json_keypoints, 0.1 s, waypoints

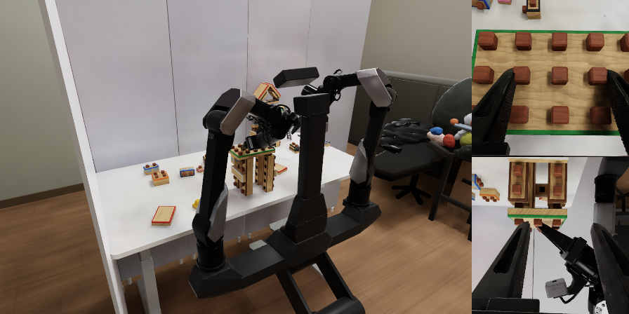R 188 -153 225, 3 70 -71, -100 4 0, 50. L 219 44 197, 82 -4 -57, -5 -100 0, 77. Camera -638 602 613, 79 -45 -41, -49 -87 0
{"right": {"points": [184.2, -237.8, 309.7, 222.9, -154.8, 224.6, 152.6, -151.9, 224.5]}, "left": {"points": [119.9, 49.1, 265.0, 216.3, -4.5, 197.1, 221.0, 92.8, 196.8]}}

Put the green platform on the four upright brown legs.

{"right": {"points": [184.6, -238.8, 308.9, 224.5, -154.9, 224.8, 152.5, -151.6, 224.9]}, "left": {"points": [120.9, 49.8, 261.9, 217.7, 16.7, 193.2, 220.6, 73.0, 193.3]}}
